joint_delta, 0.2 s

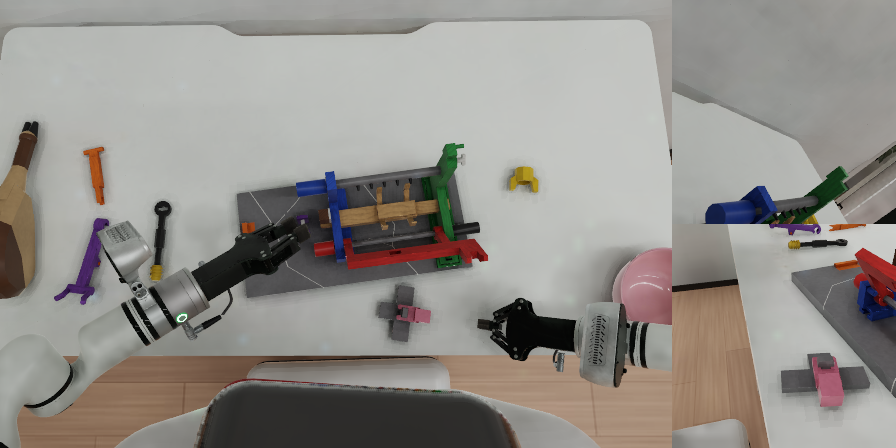R joints -2 87 -122 -50 126 67 -135, 163 -213 43, 15 77 -62, 98 -19 1, 0. L joints 12 -93 128 89 34 36 -102, 282 70 203, 54 -80 -25, -44 -52 73, 30. Camera 145 3 861, 22 1 -98, -2 -100 -2

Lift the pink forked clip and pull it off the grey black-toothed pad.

R500498499498497501503500 L511506506519485485473499
